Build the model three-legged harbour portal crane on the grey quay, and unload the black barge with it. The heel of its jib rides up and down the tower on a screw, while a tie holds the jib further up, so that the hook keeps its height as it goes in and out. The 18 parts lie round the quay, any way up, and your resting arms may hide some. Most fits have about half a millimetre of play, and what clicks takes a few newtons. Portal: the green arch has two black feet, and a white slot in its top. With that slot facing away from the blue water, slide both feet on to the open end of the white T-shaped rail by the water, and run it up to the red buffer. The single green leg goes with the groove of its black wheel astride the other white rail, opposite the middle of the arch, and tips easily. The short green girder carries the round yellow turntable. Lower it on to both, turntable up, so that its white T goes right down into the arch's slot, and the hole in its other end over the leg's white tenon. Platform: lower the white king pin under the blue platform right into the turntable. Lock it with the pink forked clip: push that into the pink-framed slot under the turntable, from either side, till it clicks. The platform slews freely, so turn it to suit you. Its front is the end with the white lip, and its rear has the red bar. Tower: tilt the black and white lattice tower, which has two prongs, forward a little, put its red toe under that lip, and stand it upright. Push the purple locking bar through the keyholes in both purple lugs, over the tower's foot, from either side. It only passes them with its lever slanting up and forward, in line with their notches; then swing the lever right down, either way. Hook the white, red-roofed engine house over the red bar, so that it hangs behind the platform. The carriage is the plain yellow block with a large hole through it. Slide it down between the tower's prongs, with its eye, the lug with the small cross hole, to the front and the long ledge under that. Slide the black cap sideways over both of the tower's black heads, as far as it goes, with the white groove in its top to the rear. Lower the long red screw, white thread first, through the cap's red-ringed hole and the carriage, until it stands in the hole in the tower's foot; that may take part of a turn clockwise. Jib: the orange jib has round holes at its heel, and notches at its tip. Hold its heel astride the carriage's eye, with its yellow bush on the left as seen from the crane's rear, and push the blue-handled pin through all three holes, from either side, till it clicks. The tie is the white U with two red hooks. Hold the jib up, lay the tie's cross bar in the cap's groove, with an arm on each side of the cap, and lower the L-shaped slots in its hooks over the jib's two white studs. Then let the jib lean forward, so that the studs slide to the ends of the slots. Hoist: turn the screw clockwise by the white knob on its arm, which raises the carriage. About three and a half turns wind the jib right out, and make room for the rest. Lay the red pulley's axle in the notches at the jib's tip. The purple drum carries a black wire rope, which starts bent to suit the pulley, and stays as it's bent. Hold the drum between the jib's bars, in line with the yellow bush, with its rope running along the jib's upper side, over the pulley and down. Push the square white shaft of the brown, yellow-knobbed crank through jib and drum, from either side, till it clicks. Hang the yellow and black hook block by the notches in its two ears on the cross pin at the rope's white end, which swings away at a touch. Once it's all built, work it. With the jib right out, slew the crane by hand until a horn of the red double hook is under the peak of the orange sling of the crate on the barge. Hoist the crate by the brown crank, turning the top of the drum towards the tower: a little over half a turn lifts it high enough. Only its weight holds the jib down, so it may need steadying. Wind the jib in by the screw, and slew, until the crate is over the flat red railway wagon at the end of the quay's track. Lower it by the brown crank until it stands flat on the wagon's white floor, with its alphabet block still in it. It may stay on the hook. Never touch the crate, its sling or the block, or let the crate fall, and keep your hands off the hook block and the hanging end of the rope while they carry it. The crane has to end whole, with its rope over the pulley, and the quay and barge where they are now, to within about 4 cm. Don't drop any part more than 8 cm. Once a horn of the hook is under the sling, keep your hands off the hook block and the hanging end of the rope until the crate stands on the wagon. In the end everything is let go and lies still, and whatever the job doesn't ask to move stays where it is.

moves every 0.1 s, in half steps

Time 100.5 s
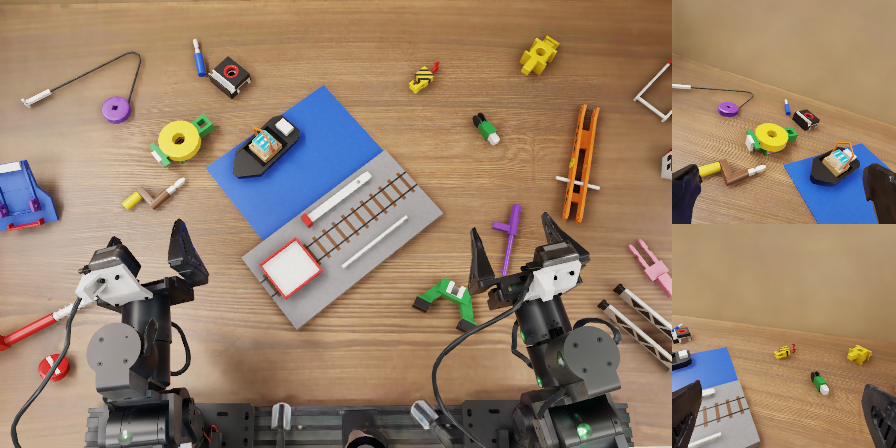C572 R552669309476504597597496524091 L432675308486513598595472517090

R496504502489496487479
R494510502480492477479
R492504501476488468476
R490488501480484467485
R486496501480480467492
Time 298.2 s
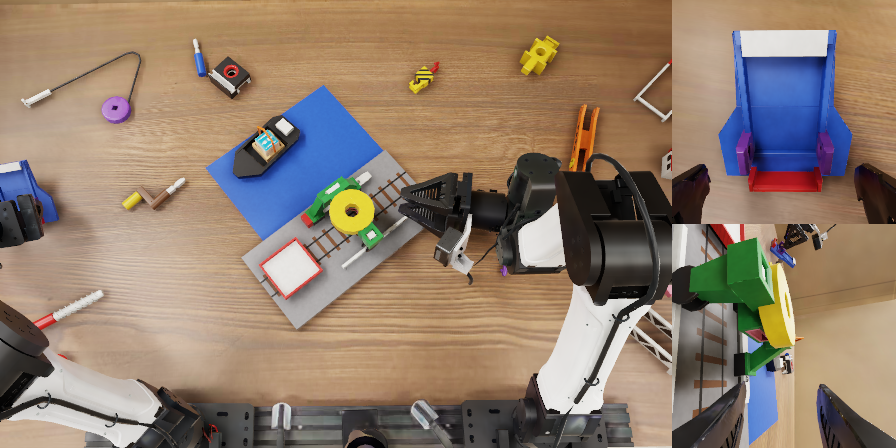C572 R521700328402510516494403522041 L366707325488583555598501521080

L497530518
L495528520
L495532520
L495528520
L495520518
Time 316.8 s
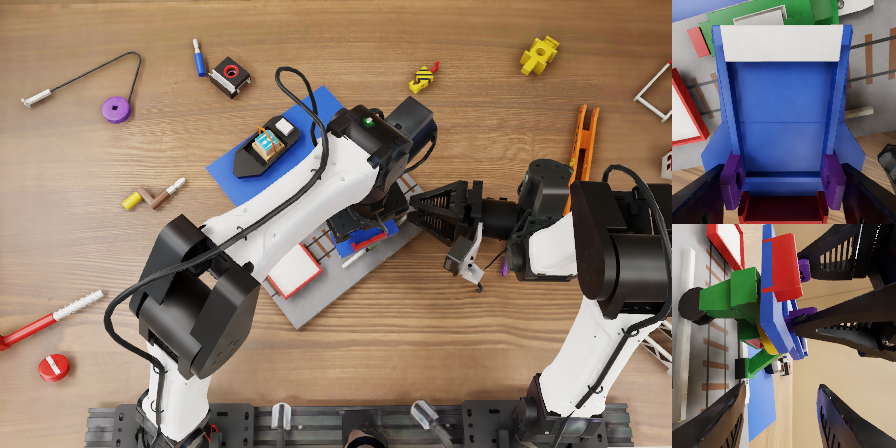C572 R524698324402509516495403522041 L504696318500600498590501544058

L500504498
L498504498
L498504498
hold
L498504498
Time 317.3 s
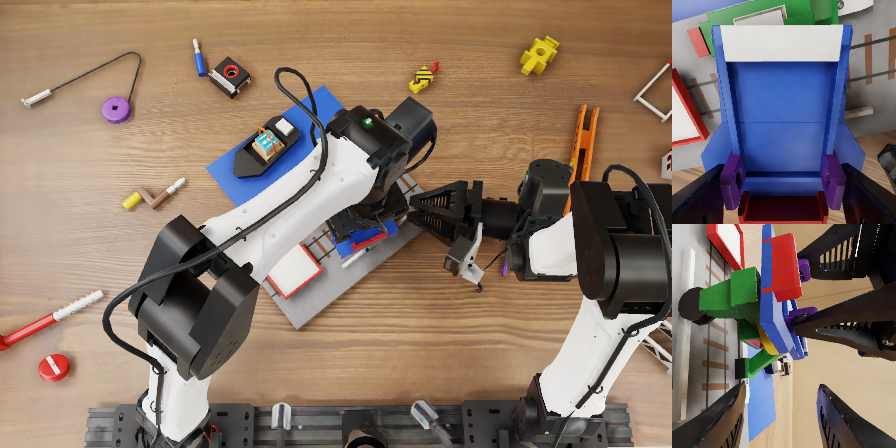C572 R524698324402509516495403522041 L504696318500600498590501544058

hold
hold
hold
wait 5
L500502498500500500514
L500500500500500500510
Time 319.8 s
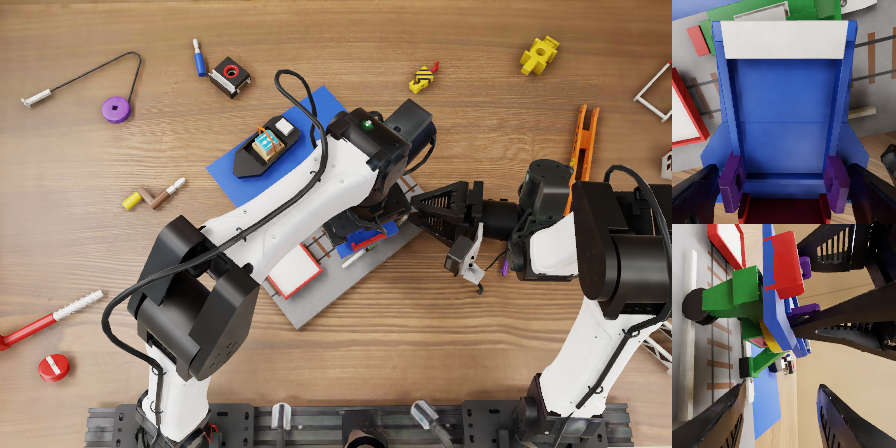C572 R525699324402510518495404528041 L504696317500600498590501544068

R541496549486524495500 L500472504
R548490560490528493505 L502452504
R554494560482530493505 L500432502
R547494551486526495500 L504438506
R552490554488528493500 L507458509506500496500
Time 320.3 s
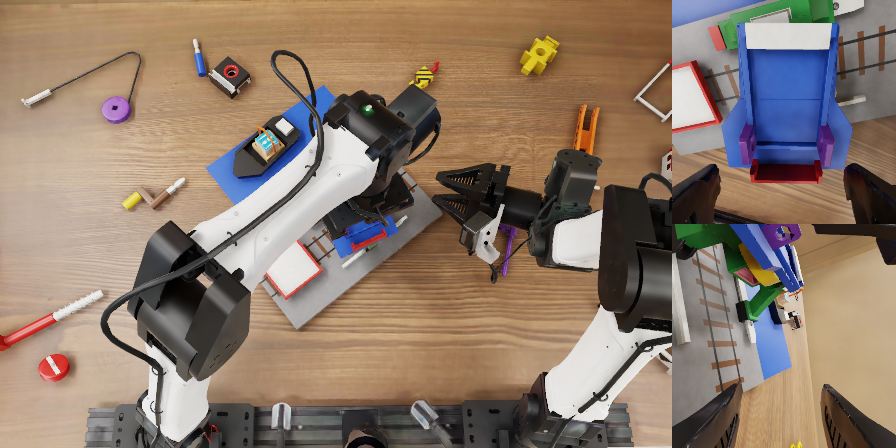C572 R535699334407517533498409540045 L504688317499600497590502544068

R560494552480530495500 L504478504
R553492546486526495500 L502484502
R559488546486528495505 L502488502
R567492543480530495505 L500488502
R557490538484526495500 L500488502
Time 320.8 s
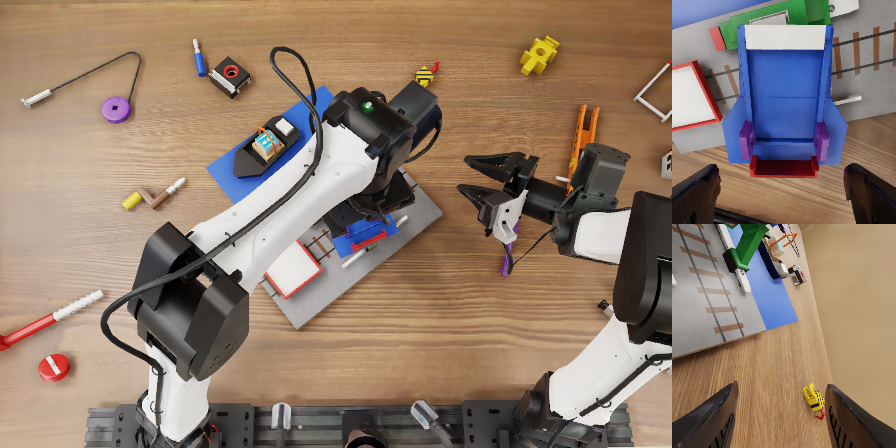C572 R546699340416526547504416554049 L504687317500600497590502544068

R563484539486528495500 L500488502
R572486535480530497500 L502490502
R560488528486526497500 L502492500
R565484521486528495506 L500494500
R572486509478530498506 L500494500
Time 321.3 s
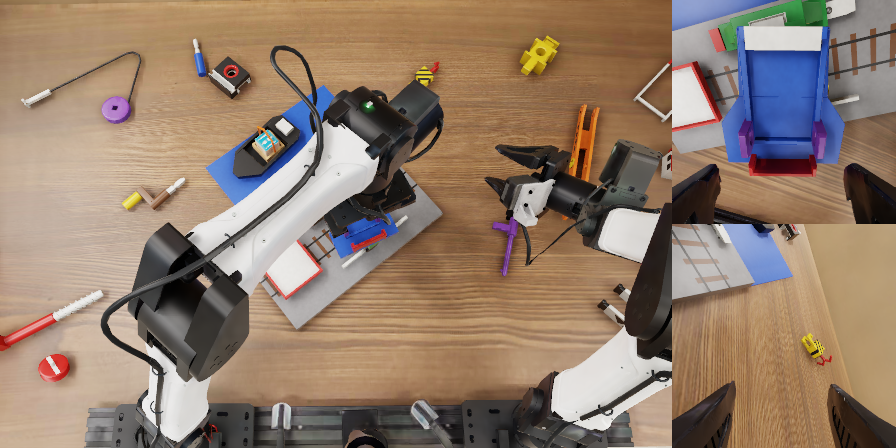C572 R558699343426535557514425565054 L504687317500600498590501544068

R590482506476536498500 L500494500
R596480507478538496500 L500494500
R594482503476538496500 L500494500
R592484498474540498500 L500496500
R593484494474540496500
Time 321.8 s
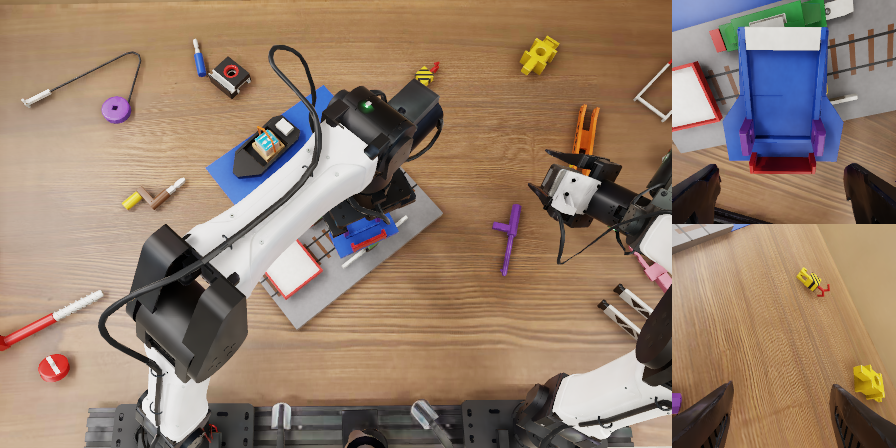C572 R576698341442549565532440573055 L504686317500600499590501544068

R593486491472540498500
R593488489472540498500
R593488485474540496500
R592488480472540496500
R592488476472540498500
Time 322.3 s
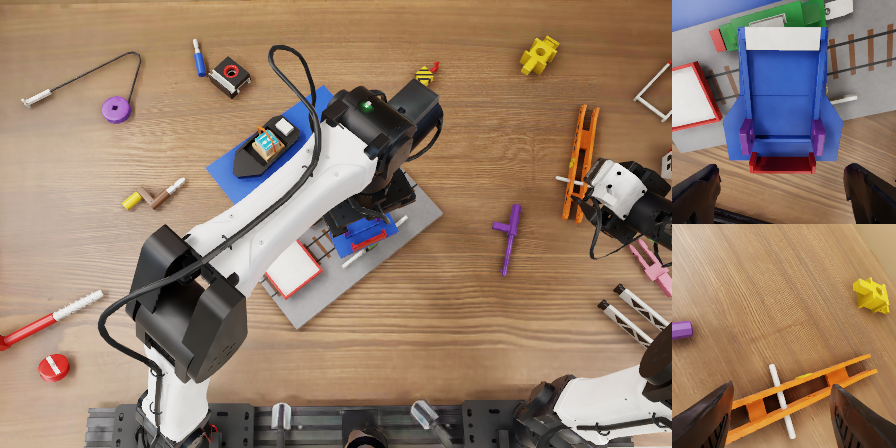C572 R593698335459563565553458574055 L504686317500600499590501544068

R592488474472540498505
R592490468472540498505
R589490462472538498500
R585490456472538498500
R560490472482526497500
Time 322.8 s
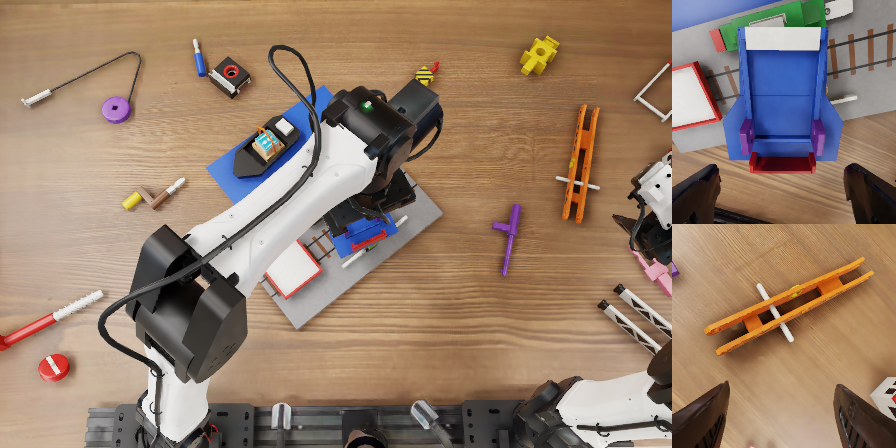C572 R609698326473577559572475565059 L504686317500600499590501544068

R553488466482526497500
R550486451478530500500
R545482459484524499500
R547480455482526499500
R544480445478528502500
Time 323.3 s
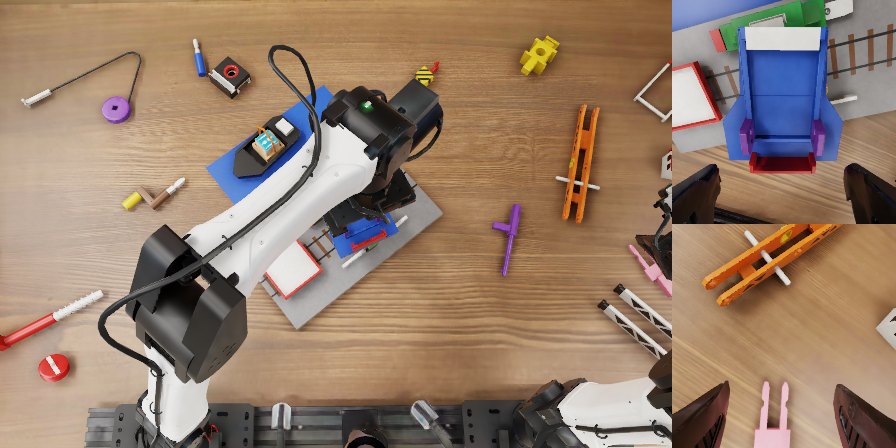C572 R616698316480584550583487555059 L504686317500600499590501544068

R539482455484524501500
R539480455484524499500
R531480452482524501500
R534480450482524501500
R528480470490516497500
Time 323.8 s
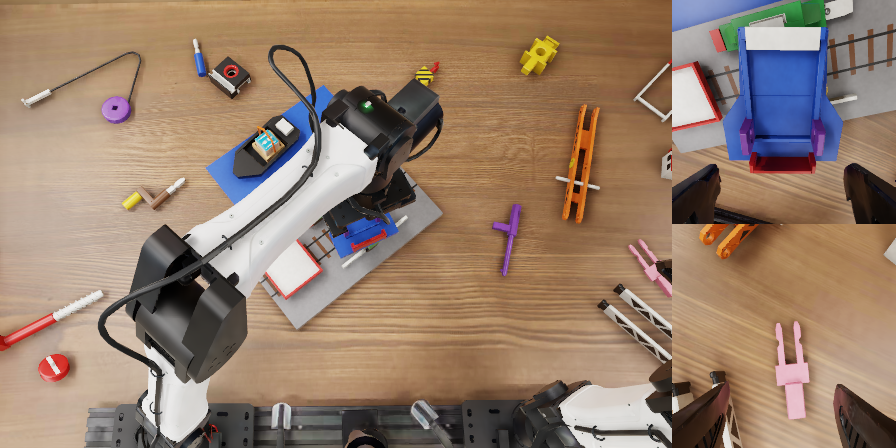C572 R621696305484590541591497542059 L504686317500600499590501544068

R524482476492512497500
R516482475492512497500
R518480475492512497500
R516480477494510498500
R515482481494508498500
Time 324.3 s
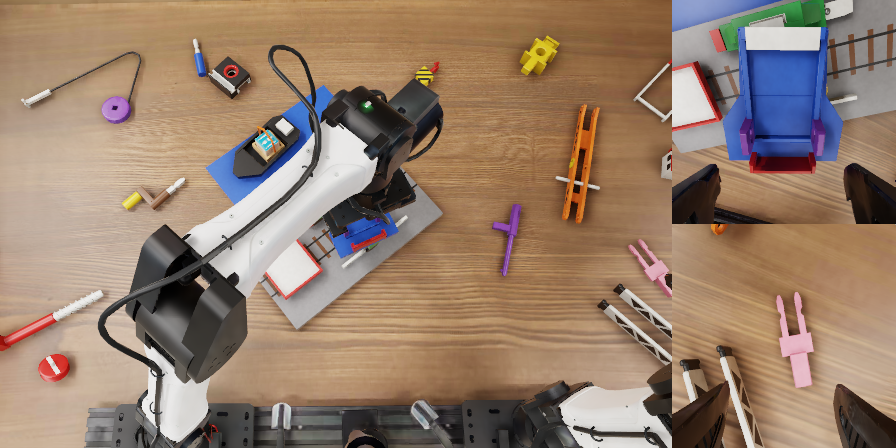C572 R622695300486592536594500535059 L504686317500600499590501544068

R515484483494508500500
R515484485496508498500
R515484487496508498500
R511484487496506498500
R511484493
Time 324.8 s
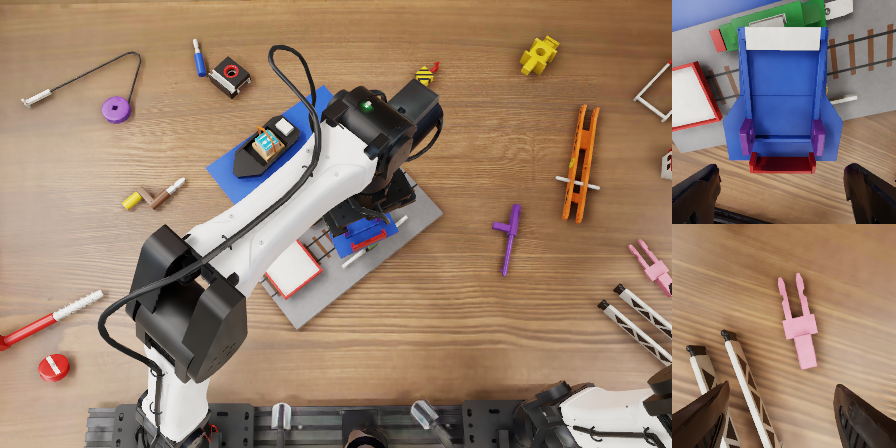C572 R623695296486594532595503531059 L504686317500600499590501544068

R512484499
R512486501
R510486503
R508486503
R508486503
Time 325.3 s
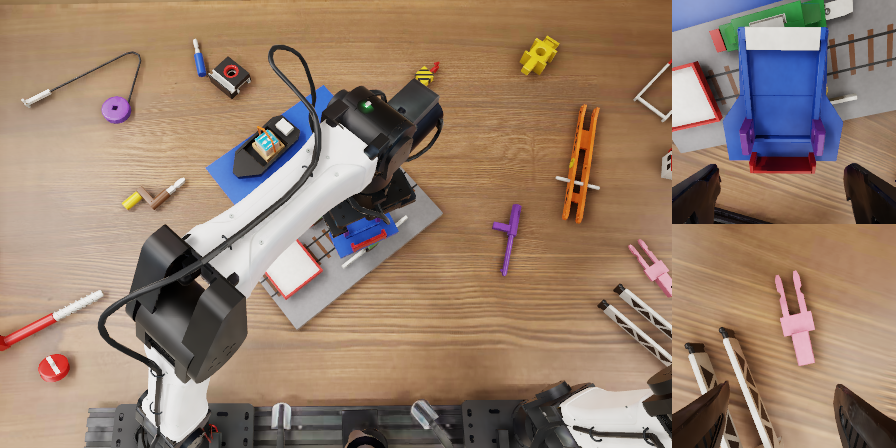C572 R624694296487594532595502531059 L504686317500600499590501544068

R508490503
R504494500
hold
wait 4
R502502502500516506500
R506504502499530512500
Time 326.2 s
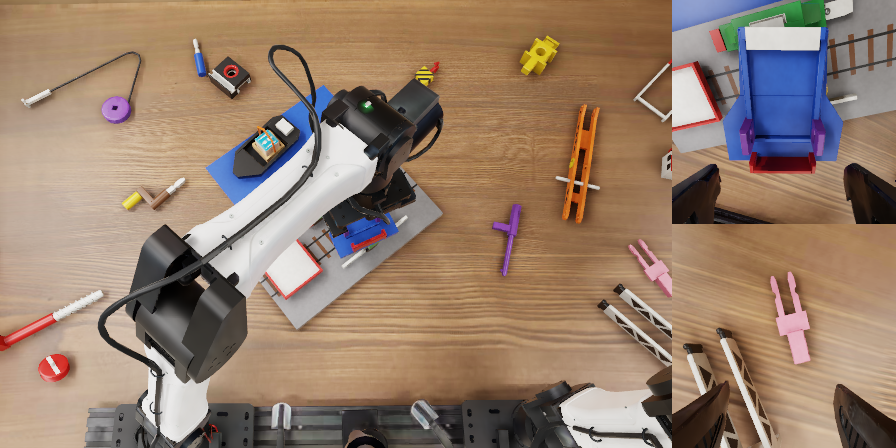C572 R624693296488594533596503527059 L504686317500600499590501544068

R506508504499542518500
R506510504498546522500
R502514506498548526500
R502516506498550526500
R499520508498550528496
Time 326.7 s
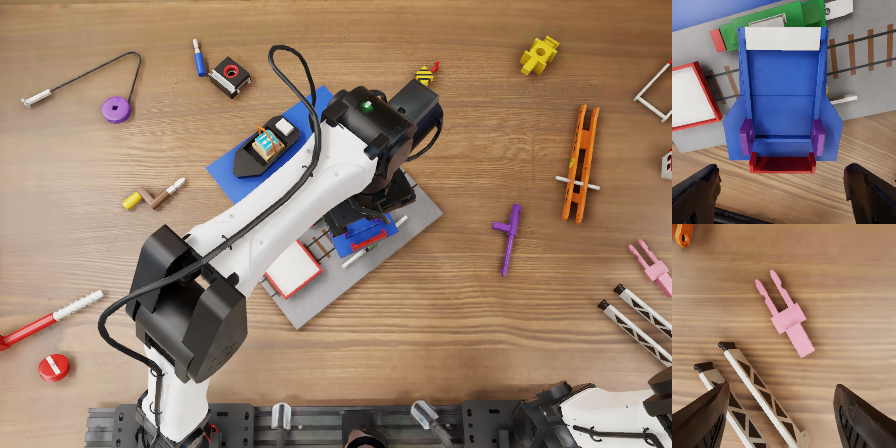C572 R626693295488593533599513499059 L504686317500600499590501544068

R501522508498552530500
R501524510498552530495
R501522510498552530500
R503520510498552528500
R503522510498552528500
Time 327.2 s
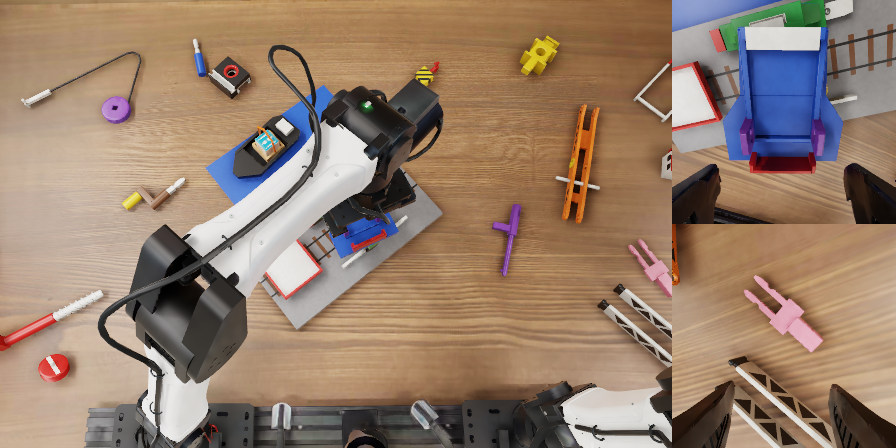C572 R626695295486593534591526468054 L504686317500600499590501544068

R503522510498550528500
R503522510498550530500
R503522510498550530494
R503522510498552528494
R505520510496552528495
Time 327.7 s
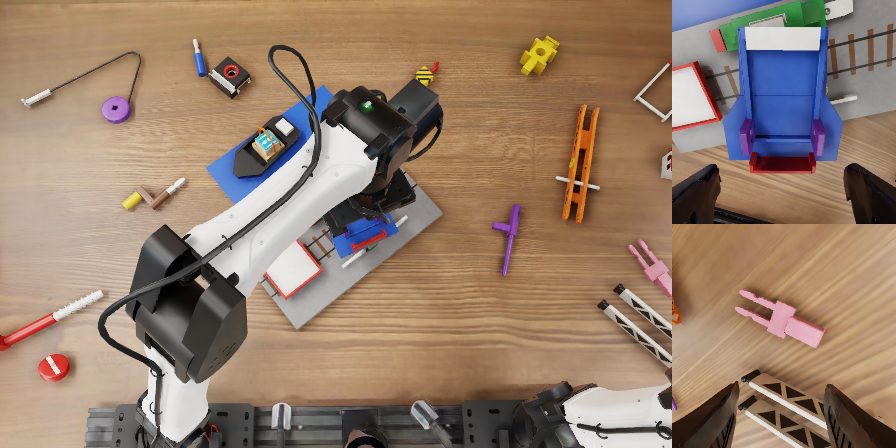C572 R627697295484592536572536441048 L504686317500600499590501544068

R503522510496550530500
R501524508496550530500
R501522508496550530500
R501522508496550528495
R503524508496550530495
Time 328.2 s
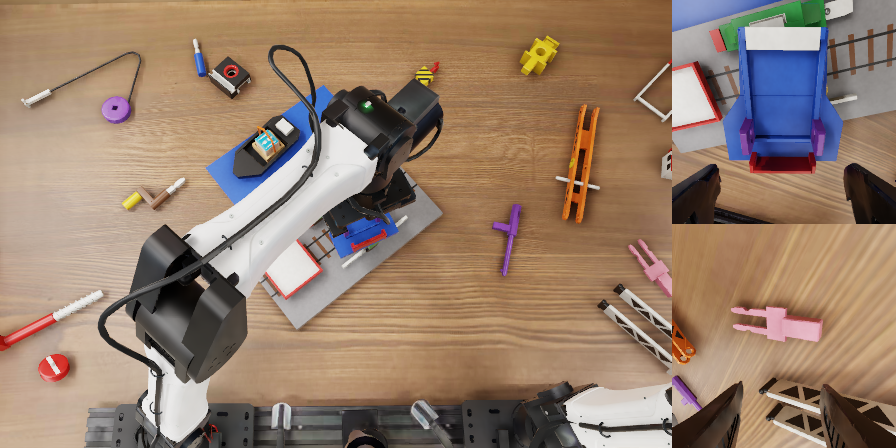C572 R627699295482591538544542421043 L504686317500600499590501544068

R503524508496550530500
R501524508496550530500
R503522510496550530500
R503522508496550530500
R503524508494550530494
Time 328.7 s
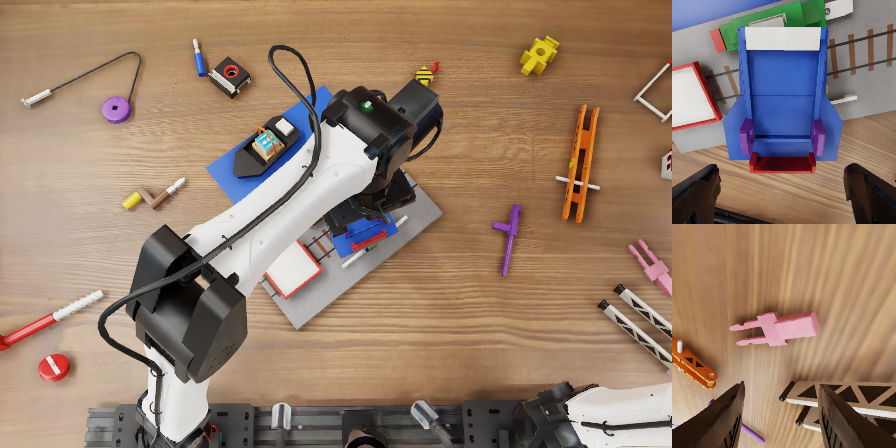C572 R627701295480590539511542410041 L504686317500600499590501544068

R503522508494550528494
R503522508494550528495
R503522508494550530500
R502524506494550532500
R502524506494550532500
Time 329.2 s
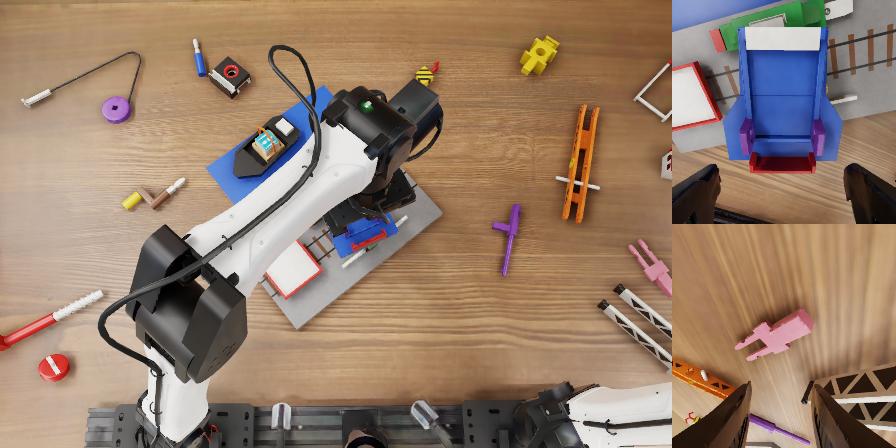C572 R627703295479589541477536410035 L504686317500600499590501544068

R503524508494550530500
R503524508494550530500
R502524506494550530500
R502524506492550531500
R500526506492548531500
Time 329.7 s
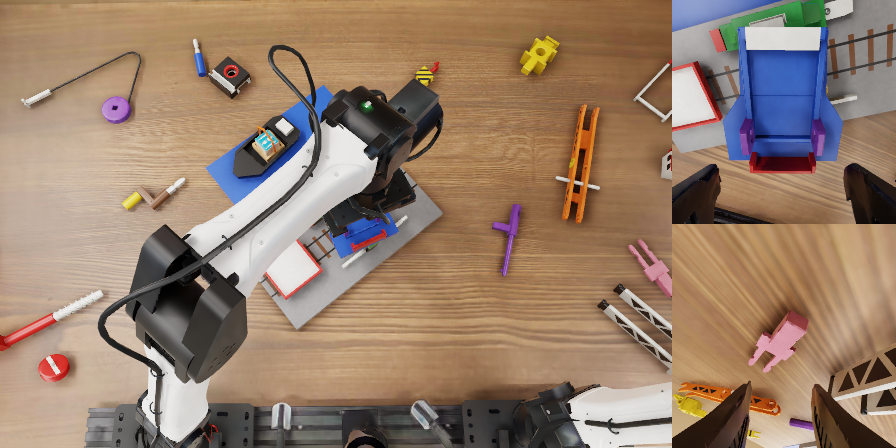C572 R628704295478588543446526420035 L504686317500600499590501544068

R500526506492548531500
R502524504492548531500
R502524504492550531500
R502524506492548531500
R502524506492548531500
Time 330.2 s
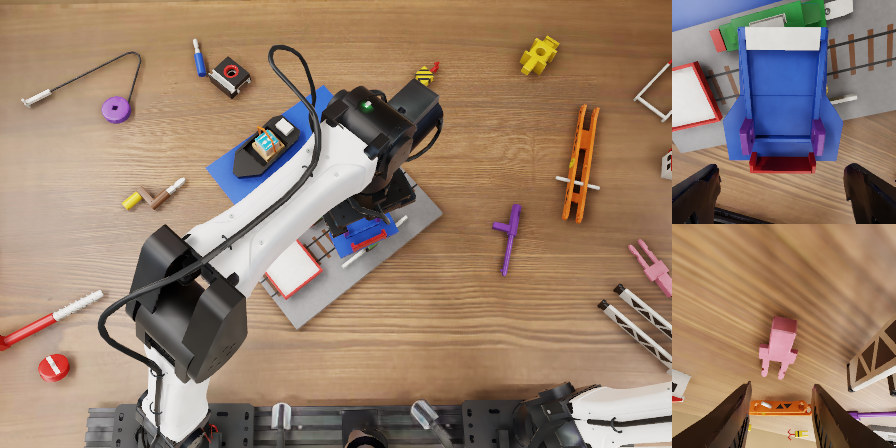C572 R628706295477587544421510439035 L504686317500600499590501544068

R502522506494534524500
R502520504497522516500
R502516506499512510500
R500516504500506506500
R500516504502502506500
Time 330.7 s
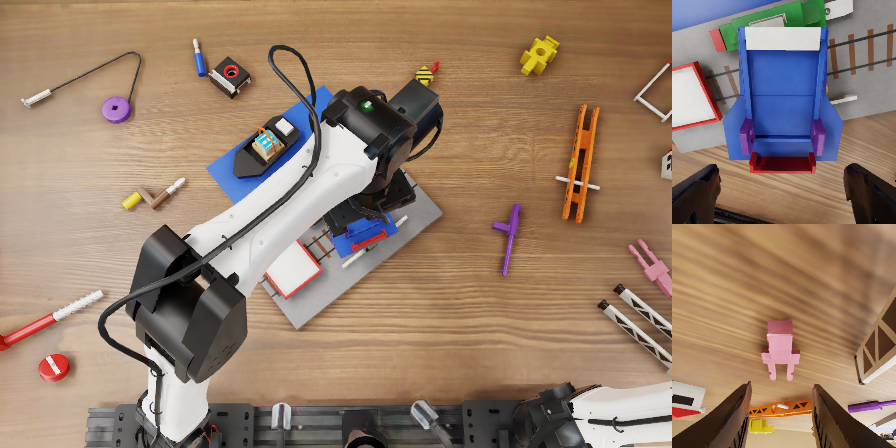C572 R628707295476586545414503449035 L504686317500600499590501544068

R500516504
R498514504
R500508504
hold
hold
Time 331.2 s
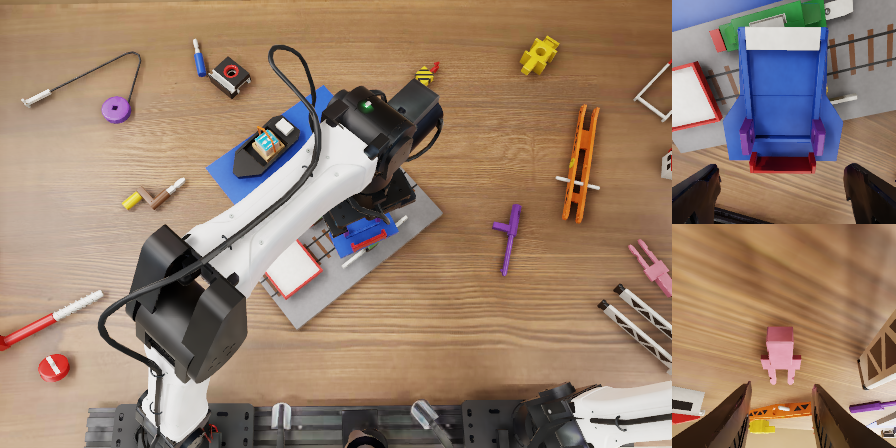C572 R628708296475585545414501449035 L504686317500600499590501544068

hold
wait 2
R497516508
R495528514498498500500
R485536513496498504500
R475536510494498506500
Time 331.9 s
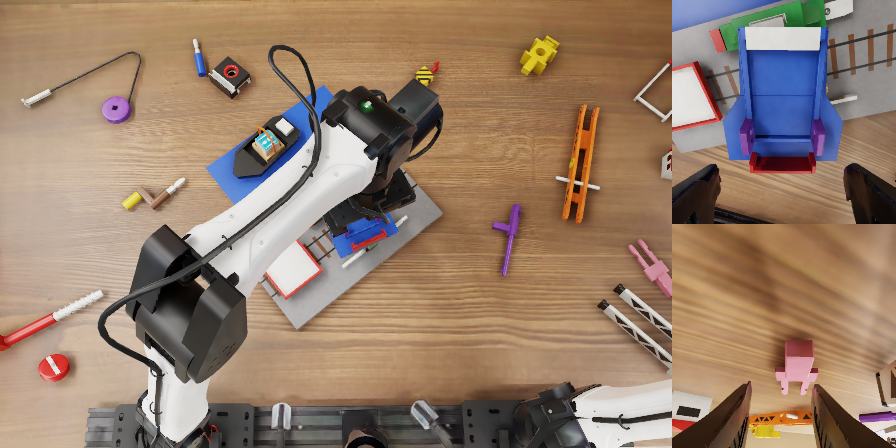C572 R630712298477586547414505449035 L504686317500600499590501544068

R471532508494498506500
R470530504493498508500
R472526500493498508500
R474526500494498506500
R472526502494498506500
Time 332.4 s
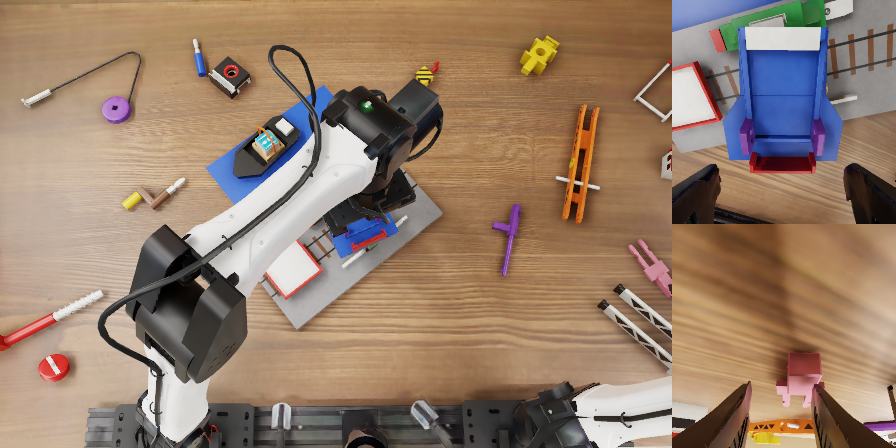C572 R630715299477586546414504449035 L504686317500600499590501544068

R470528504494498506500
R470526502493498508500
R470526498493496508500
R470526496491496507500
R470526494491496507500
R470526494491496507500
R470526494492496505500
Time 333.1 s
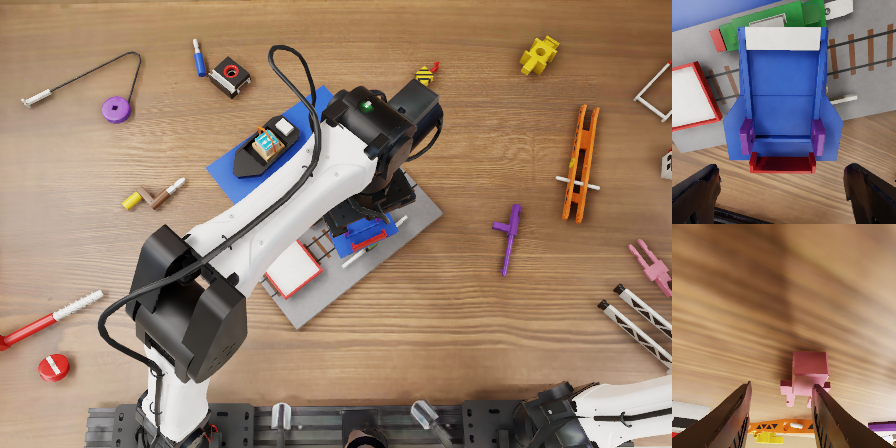C572 R630715301478585547413505450035 L504686317500600499590501544068

R470526494494496506500
R470526492491496507500
R470526492491494507500
R471524490492494505500
R471524490492494505500
R471526490492494505500
R471526490492494505500
R471524490492494505500
R471526490490494505466
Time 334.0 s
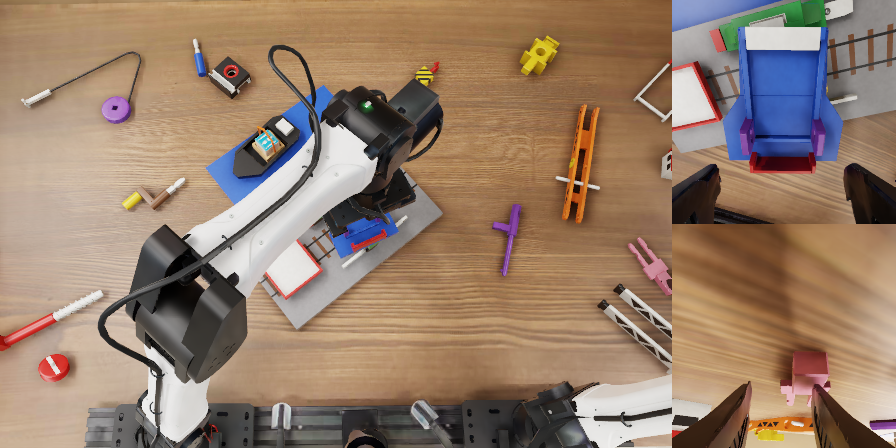C572 R629715301477584549413504451023 L504686317500600499590501544068

R471526490490494505466
R481524489490496503489
R481524485488496503500
R481524485488496503500
R483524485490496503500
R481506485490496503500
